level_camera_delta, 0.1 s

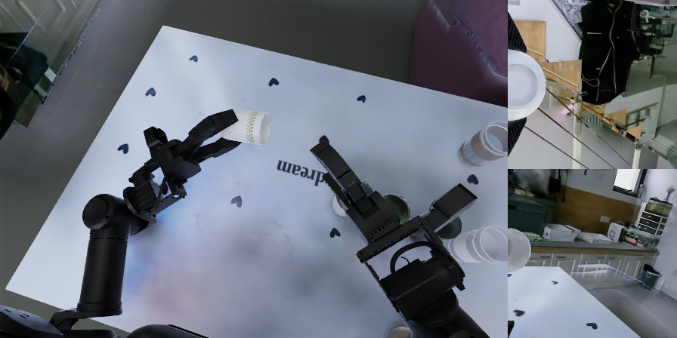R 112 520 208, -46 27 85, 36 93 -10, 108. L -30 568 293, 85 -31 43, -31 -95 -7, 62. Camera 776, 0 95 33, 100 0 0

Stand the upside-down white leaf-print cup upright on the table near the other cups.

R480501496499499503500 L516491490498499494459
